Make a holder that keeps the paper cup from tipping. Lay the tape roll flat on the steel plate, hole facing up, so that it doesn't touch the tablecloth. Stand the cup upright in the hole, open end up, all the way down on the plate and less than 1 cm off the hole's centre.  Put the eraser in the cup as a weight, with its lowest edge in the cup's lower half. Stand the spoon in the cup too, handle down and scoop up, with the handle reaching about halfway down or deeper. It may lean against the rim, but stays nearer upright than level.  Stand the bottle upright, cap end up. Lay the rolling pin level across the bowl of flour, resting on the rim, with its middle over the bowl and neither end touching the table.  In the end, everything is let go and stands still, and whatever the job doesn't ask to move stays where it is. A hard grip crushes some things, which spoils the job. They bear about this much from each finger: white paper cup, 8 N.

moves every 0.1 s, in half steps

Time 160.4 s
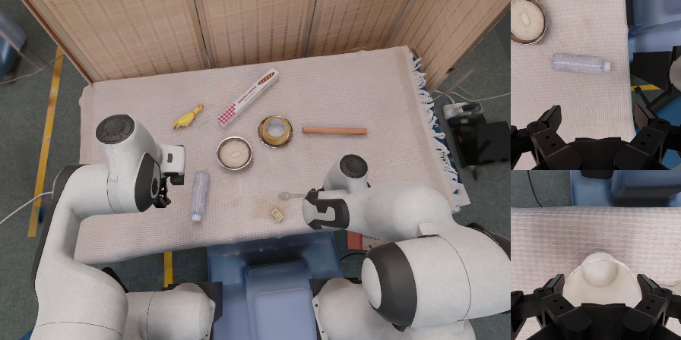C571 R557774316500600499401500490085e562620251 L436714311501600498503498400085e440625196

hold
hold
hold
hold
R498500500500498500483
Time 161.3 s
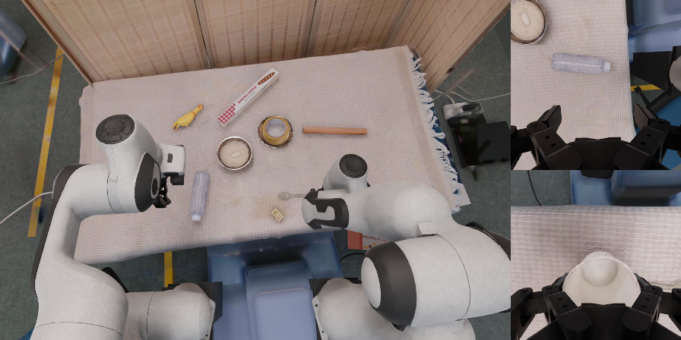C571 R557774317500600499401500489068e562620251 L436714311501600498503498400085e440625196

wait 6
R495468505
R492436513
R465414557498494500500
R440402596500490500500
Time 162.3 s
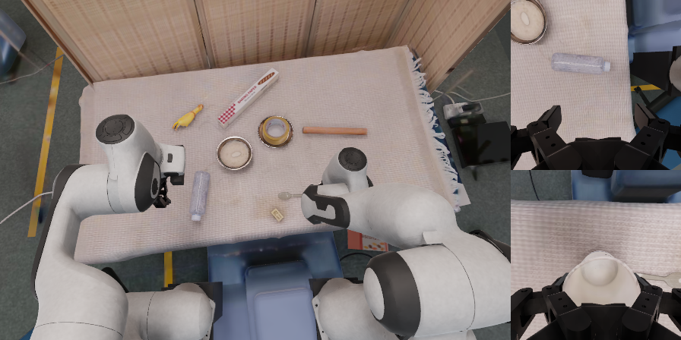C571 R555768321500600499401500487068e562619249 L436714311501600498503498400085e440625196

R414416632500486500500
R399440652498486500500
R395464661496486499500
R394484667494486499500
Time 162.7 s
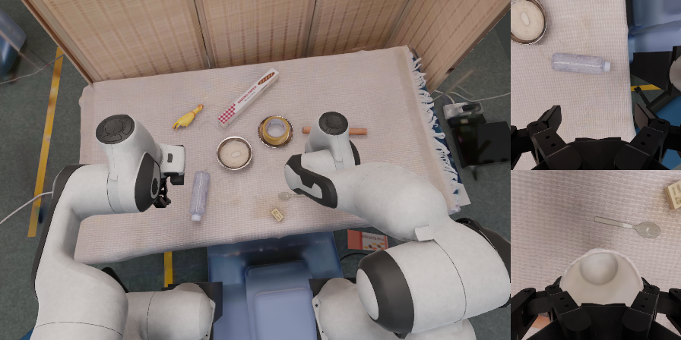C571 R540756343499600502403500477068e559621253 L436714311501600498503498400085e440625196

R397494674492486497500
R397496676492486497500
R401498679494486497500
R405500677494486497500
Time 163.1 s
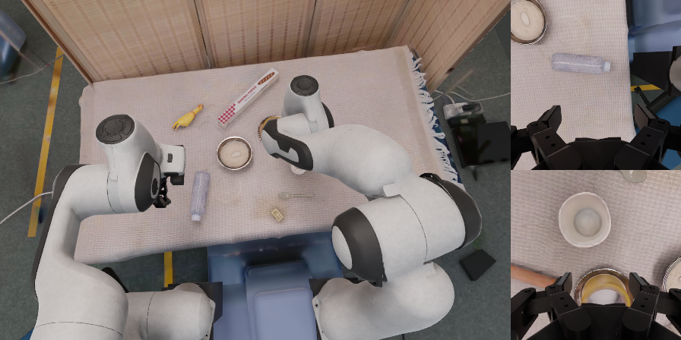C571 R523755367498600500405499469068e553628271 L436714311501600498503498400085e440625196

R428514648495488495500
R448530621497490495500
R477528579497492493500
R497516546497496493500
